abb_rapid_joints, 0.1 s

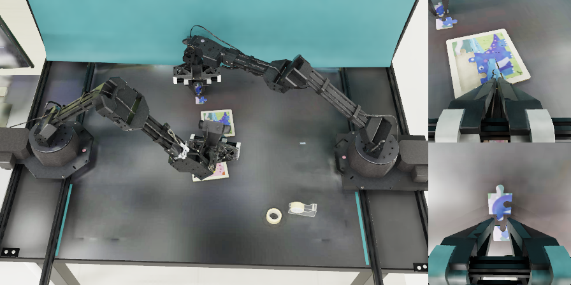R joints -28 63 -59 0 88 59, 264 58 16, -1 -2 -100, 8 -100 2, 14. L joints -13 46 4 -107 -72 42, 86 -17 16, 89 -19 -42, -19 -98 3, 0. Camera -773 -23 1254, 56 1 -83, 3 -100 0
T_ROB_R: MoveAbsJ [-27.5,62.6,-59.2,0.2,87.9,58.7], vmax, fine, tool0;
T_ROB_R: g_MoveTo 14.4;
T_ROB_L: MoveAbsJ [-12.7,45.8,3.7,-107.2,-71.5,41.6], vmax, fine, tool0;
T_ROB_L: g_MoveTo 0.0;

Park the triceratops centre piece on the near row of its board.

T_ROB_R: MoveAbsJ [-26.9,60.6,-58.2,0.2,88.4,52.2], vmax, fine, tool0;
T_ROB_R: g_MoveTo 13.2;
T_ROB_L: MoveAbsJ [-12.9,46.5,4.5,-108.3,-70.9,41.8], vmax, fine, tool0;
